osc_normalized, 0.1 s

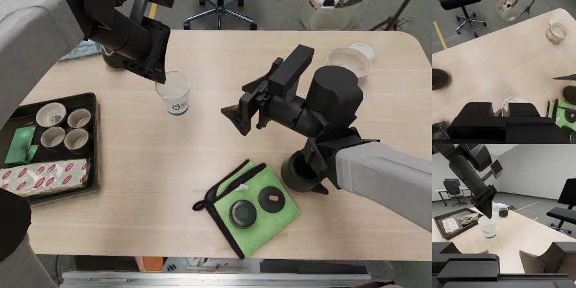R 402 -70 137, 65 75 -16, 75 -66 -3, 74. L 458 94 152, 41 -37 -83, -56 -82 10, 4. Camera 105 -14 548, 43 -1 -90, -5 -100 -1

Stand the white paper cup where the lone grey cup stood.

[-0.031, -0.112, 0.052, -0.039, 0.087, -0.135, -1.00, -0.044, 0.157, -0.017, -0.002, -0.003, 0.097, 1.00]
